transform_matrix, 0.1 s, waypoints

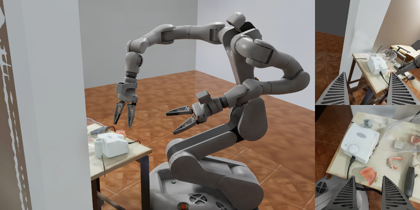R 582 38 92, 20 31 -93, 83 -55 0, 77. L 358 261 179, 93 1 -36, 13 -94 31, 119. Camera 569 1789 829, -9 -93 -34, -100 10 0
right matrix: 0.512 0.835 0.203 0.582 0.773 -0.551 0.314 0.038 0.374 -0.003 -0.928 0.092; gripper: 0.077
left matrix: 0.340 0.129 0.931 0.358 0.338 -0.941 0.007 0.261 0.877 0.313 -0.364 0.179; gripper: 0.119

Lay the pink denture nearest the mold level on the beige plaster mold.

right matrix: 0.513 0.832 0.213 0.574 0.773 -0.555 0.308 0.024 0.375 0.007 -0.927 0.133; gripper: 0.084
